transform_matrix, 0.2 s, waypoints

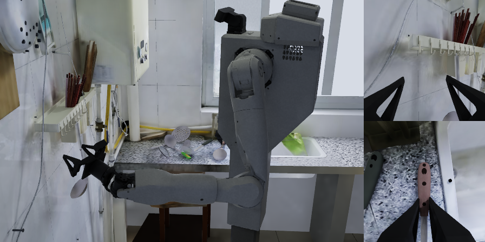R 328 -754 24, 3 -31 -95, -99 -15 2, 19. L 504 599 509, 92 -12 38, -13 -99 0, 89. Camera -289 1618 1078, 34 -88 -34, -93 -36 0
right matrix: 0.143 -0.989 0.030 0.328 -0.938 -0.145 -0.314 -0.754 0.315 0.017 -0.949 0.024; gripper: 0.019
left matrix: -0.373 -0.127 0.919 0.504 0.050 -0.992 -0.116 0.599 0.927 0.002 0.376 0.509; gripper: 0.089

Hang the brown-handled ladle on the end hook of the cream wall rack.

right matrix: 0.141 -0.990 0.029 0.335 -0.938 -0.143 -0.316 -0.749 0.317 0.017 -0.948 0.088; gripper: 0.000
left matrix: -0.368 -0.126 0.921 0.504 0.052 -0.992 -0.115 0.600 0.928 0.006 0.372 0.509
